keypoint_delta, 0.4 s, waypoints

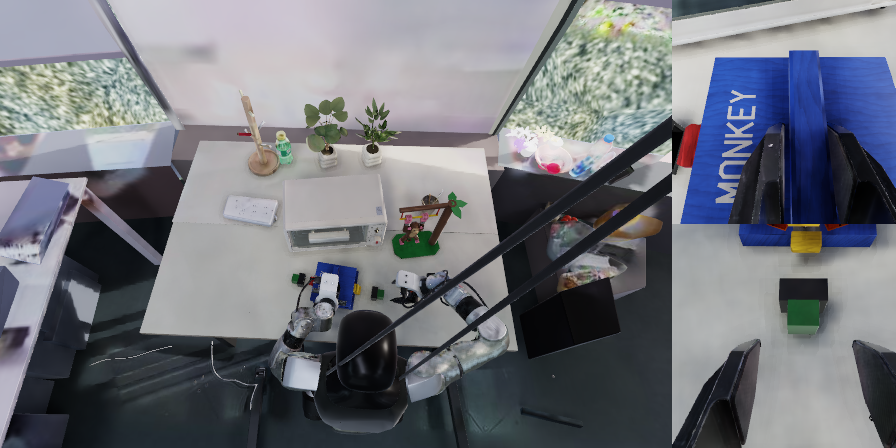R 169 1074 338, -70 71 10, 15 2 99, 50. L -17 1073 368, 14 59 79, 98 0 -18, 18. Camera 1137, -1 88 47, 100 1 0

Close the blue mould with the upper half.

R500500500501500505499500496 L504499499486498504522498498
